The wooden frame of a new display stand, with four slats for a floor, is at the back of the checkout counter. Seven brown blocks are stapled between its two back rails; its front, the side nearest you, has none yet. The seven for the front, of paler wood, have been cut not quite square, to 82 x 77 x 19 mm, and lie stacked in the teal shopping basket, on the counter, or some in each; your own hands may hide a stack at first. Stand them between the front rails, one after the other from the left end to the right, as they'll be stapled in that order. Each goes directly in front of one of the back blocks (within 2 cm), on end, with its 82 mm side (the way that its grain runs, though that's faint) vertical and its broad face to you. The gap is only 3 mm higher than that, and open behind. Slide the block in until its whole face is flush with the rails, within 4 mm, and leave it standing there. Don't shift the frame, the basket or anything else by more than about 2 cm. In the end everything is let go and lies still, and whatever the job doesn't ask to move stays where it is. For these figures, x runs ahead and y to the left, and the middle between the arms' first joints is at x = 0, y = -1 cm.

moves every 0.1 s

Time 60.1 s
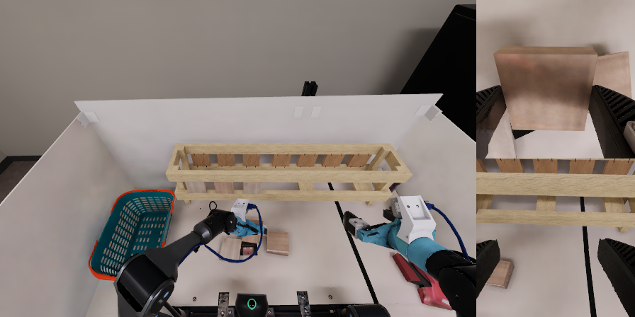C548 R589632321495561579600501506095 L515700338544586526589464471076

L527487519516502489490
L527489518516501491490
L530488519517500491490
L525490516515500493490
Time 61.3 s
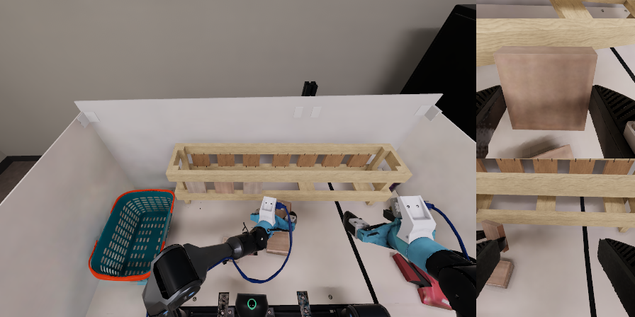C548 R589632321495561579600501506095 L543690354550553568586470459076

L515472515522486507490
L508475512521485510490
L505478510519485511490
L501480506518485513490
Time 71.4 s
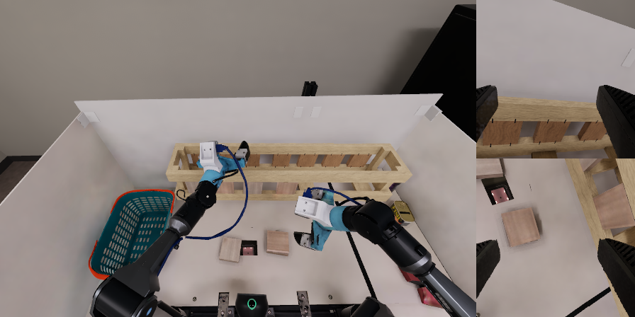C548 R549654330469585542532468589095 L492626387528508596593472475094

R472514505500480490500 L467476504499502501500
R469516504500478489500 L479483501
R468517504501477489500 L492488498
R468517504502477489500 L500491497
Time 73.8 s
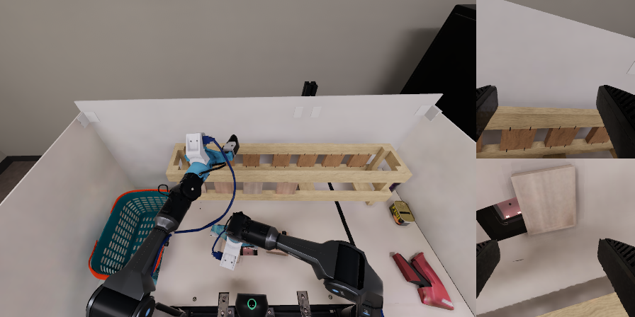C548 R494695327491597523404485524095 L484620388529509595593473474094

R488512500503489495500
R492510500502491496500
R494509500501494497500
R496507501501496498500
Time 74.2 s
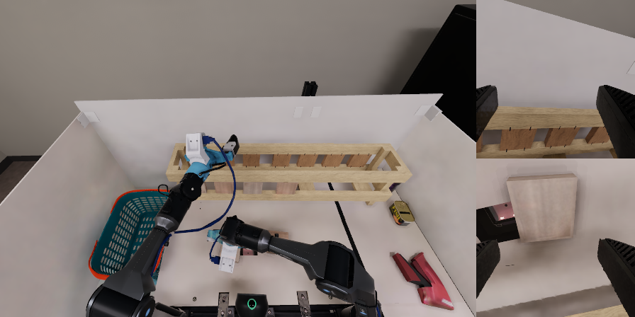C548 R492700326494597523402490516095 L484620388529509595593473474094

R497507502501497498500
R497507501500497498500
R497507501500497498500
R498507501500497498500
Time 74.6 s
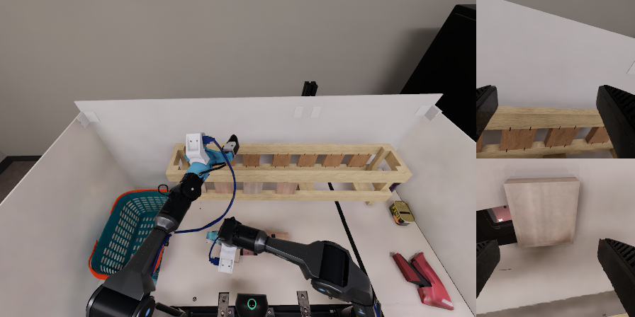C548 R491702327495597523401492514095 L484620388529509595593473474094

R498505501
R498502501
R498500501
R498499501
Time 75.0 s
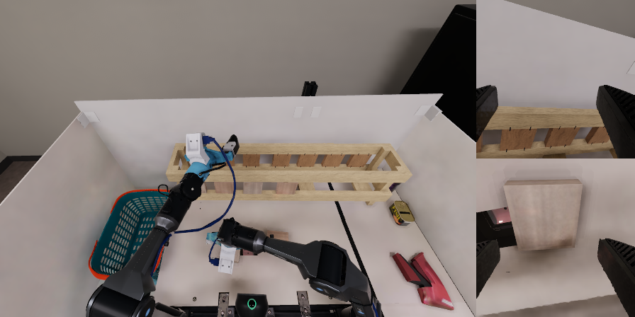C548 R491704327496597522401493513095 L484620388529509595593473474094

R498498501
hold
hold
hold
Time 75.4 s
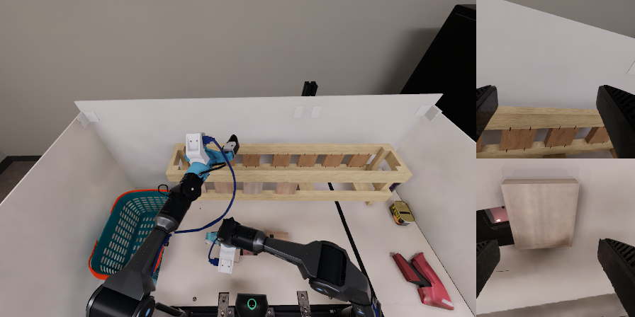C548 R490703327495597523401492512095 L484620388529509595593473474094

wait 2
R501507498500501498500
R502514497499502497500
R502519497498503496500
R503520497498503496500
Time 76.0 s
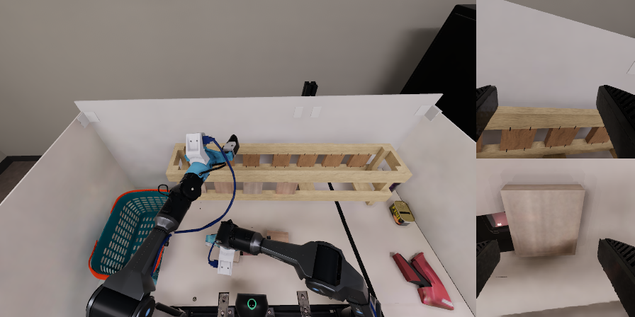C548 R491708326499598522401496512095 L484620388529509595593473474094

R502519498498502496500
R502518499498502496500
R501515499498502497500
R502512499499502498500
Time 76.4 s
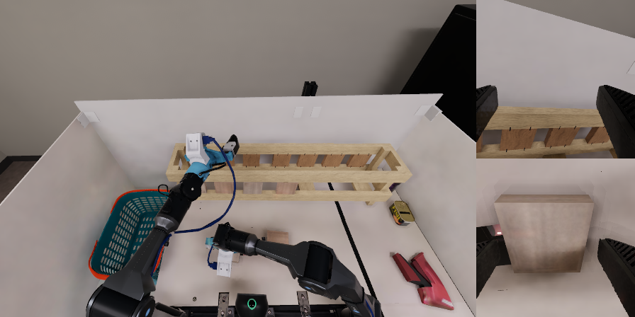C548 R491714326503598520401500513095 L484620388529509595593473474094

R501508500
R501506500499502499500
R502506500
R501504500
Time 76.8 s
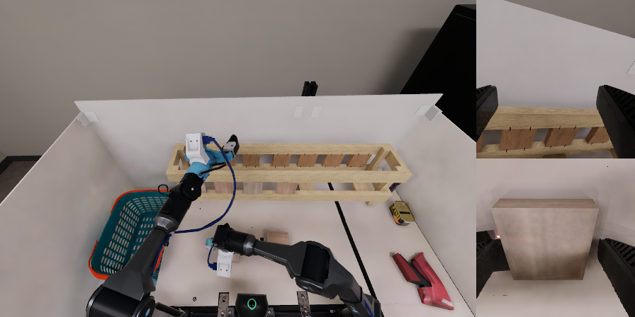C548 R491716326504598520401501513095 L484620388529509595593473474094

R501502500499501499460
R501501500500501500460
R501501500500501500460
R501501500500501500460
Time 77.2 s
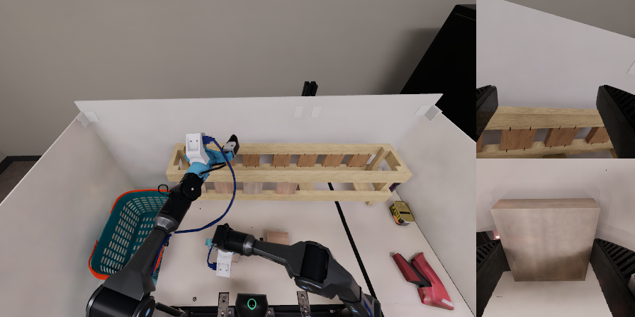C548 R491716326504598520401501513077 L484620388529509595593473474094

R503501499499501499460
R503501499499501499460
R502489500500502502490
R502478501501503506490
R506471504501508510490
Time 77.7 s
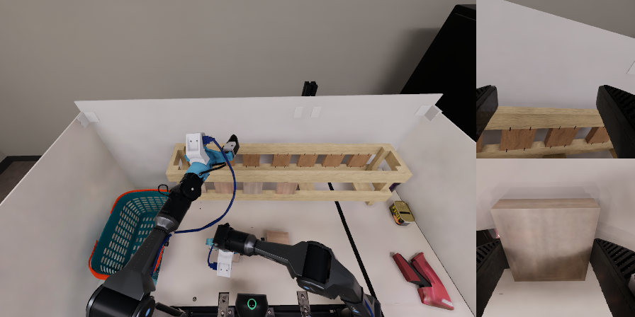C548 R492713326503598520401500515077 L484620388529509595593473474094

R509468507500512514490
R513473511498517516490
R516479512497520516490
R517484512497521516490
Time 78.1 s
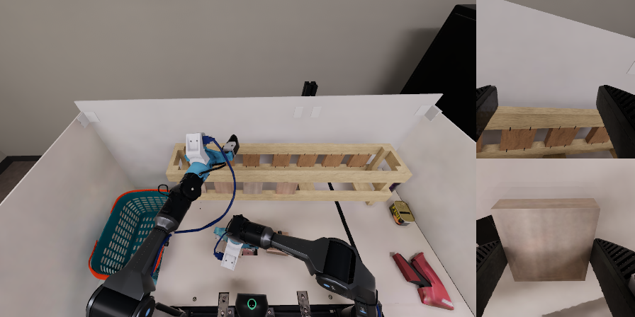C548 R496706329493598520405488529077 L484620388529509595593473474094

R516487511497522516490
R516488510497522516490
R516487511497522517490
R516487511497522517490
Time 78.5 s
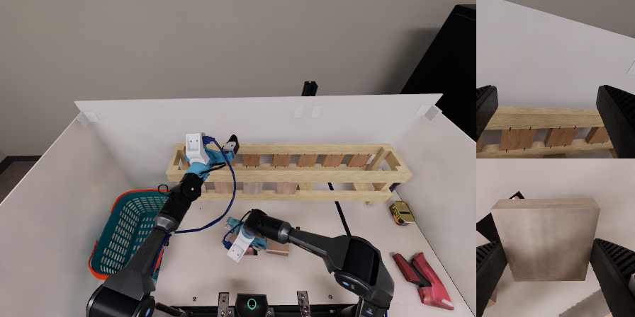C548 R503703333482596520419474553077 L484620388529509595593473474094

R516487511497522517490
R517487511498522517490
R517487511498522517490
R518487512499522517490
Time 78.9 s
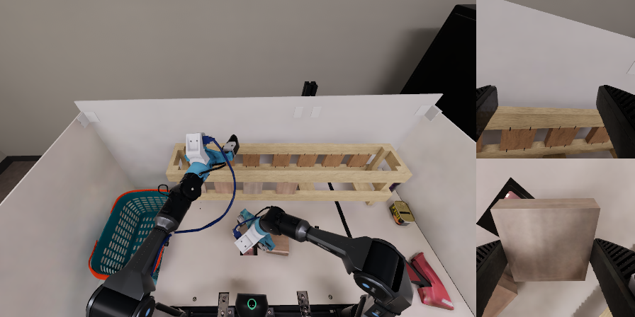C548 R509700335474594522436466569077 L484620388529509595593473474094

R518487512499522517490
R519486513500522517490
R519486513501522517490
R520486513501522517490
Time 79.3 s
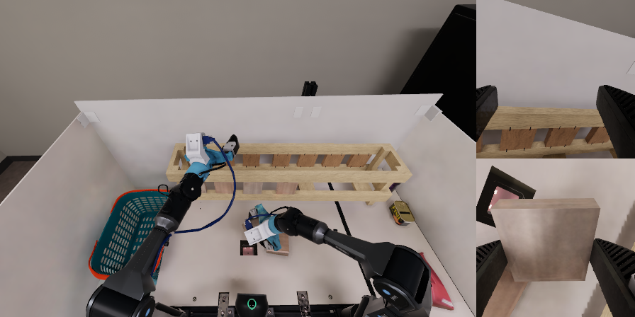C548 R517698339464589529463458583077 L484620388529509595593473474094

R521486514502522517490
R522485514502523517490
R523485514503523517490
R524485514503523517490
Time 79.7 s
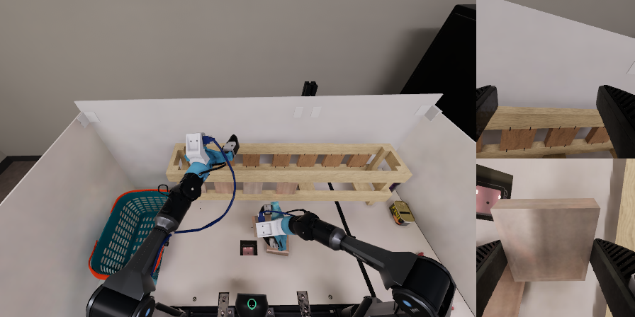C548 R525695343459583539490453588077 L484620388529509595593473474094

R525485514503523517490
R526485513504522517490
R526485513504523517490
R527485513505523517490
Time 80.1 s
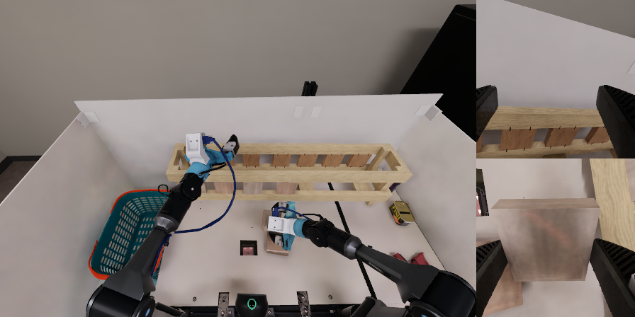C548 R534693346458575551519452586077 L484620388529509595593473474094

R527485512505523517490
R528485512505522517490
R528485512505522517490
R527485512505522517490
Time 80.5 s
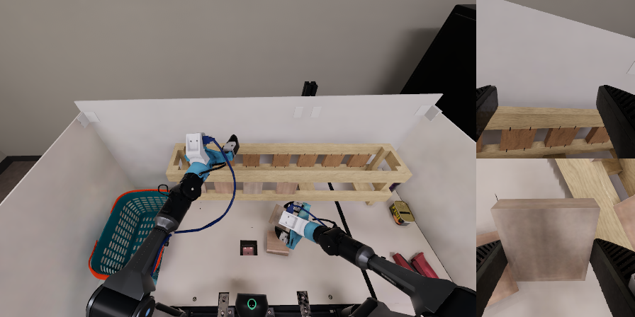C548 R542691348460568561542455578077 L484620388529509595593473474094

R527484511506522517490
R527484511506522517490
R528484511506522517490
R528484510506522517490
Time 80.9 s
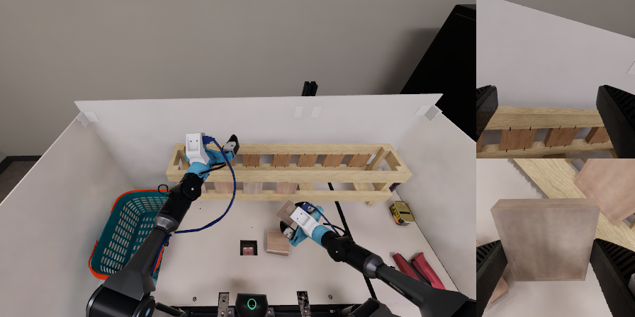C548 R551688350465559573569464563077 L484620388529509595593473474094

R529484510506522517490
R531484509507522516490
R532484509507522517490
R534485508507522517490
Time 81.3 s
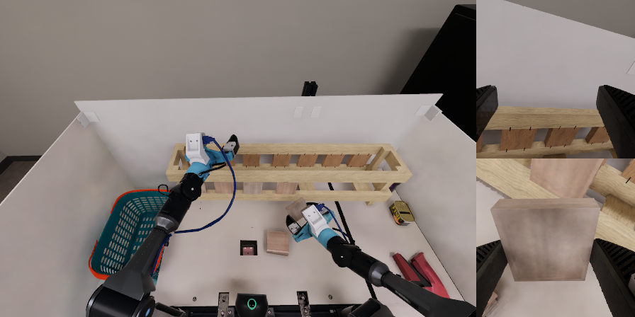C548 R559686352472551581584473546077 L484620388529509595593473474094

R535485507507523517490
R535485506507522516490
R537486506507523516490
R537487507507522515490
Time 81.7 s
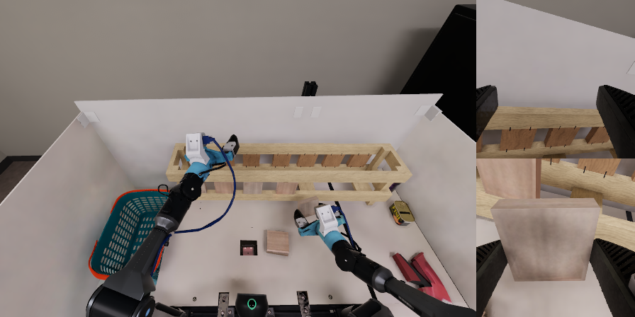C548 R570683354485543589597488522077 L484620388529509595593473474094

R535488508507521513490
R525489507506515509490
R517492512504510505490
R511496515502507502490
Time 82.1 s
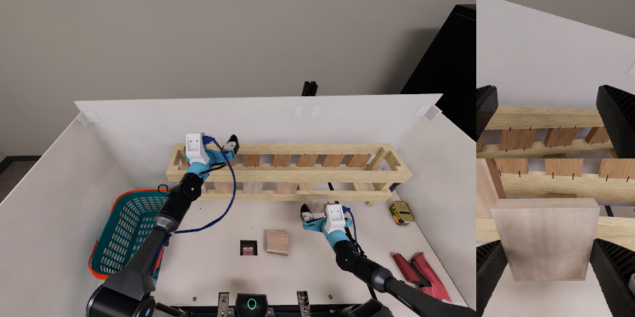C548 R576681356494539592600497507077 L484620388529509595593473474094

R507495517501505501490
R505491517503504500490
R505490516503504500490
R505492512503503500490
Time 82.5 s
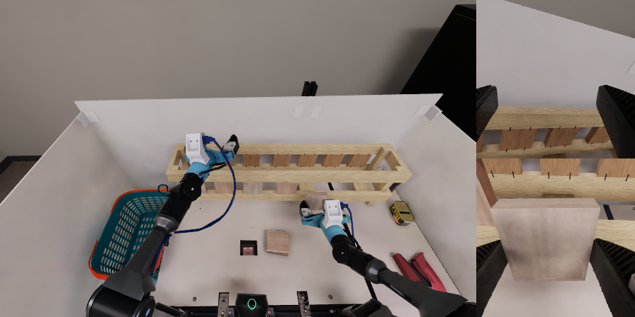C548 R577682359497540592600498505077 L484620388529509595593473474094

R505492512503503500490
R505492512502503500490
R504491514503503500490
R504491512503503500490
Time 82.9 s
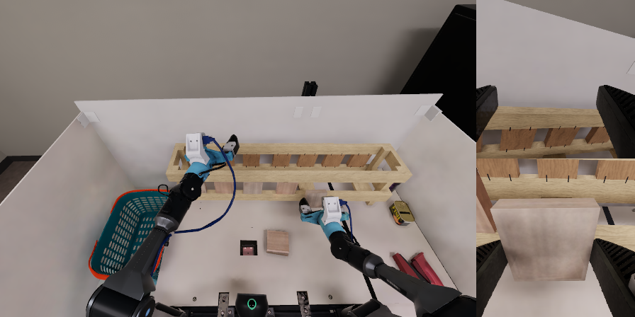C548 R577682362498540592600498503077 L484620388529509595593473474094

R504493508502503500490
R505493506503502500490
R505493505503502499490
R504493505503502499490
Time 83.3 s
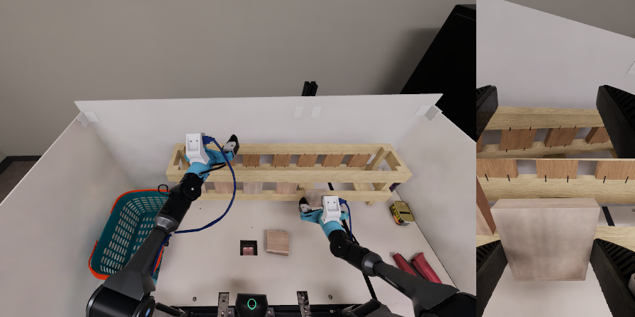C548 R577682363499540592600498502077 L484620388529509595593473474094

R504493504503502499490
R503493504
R502495503
R501497501
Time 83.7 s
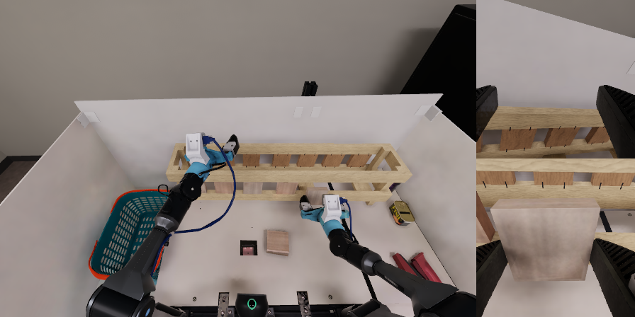C548 R578680364500538592600497501077 L484620388529509595593473474094

R500499500
R500500500
hold
hold
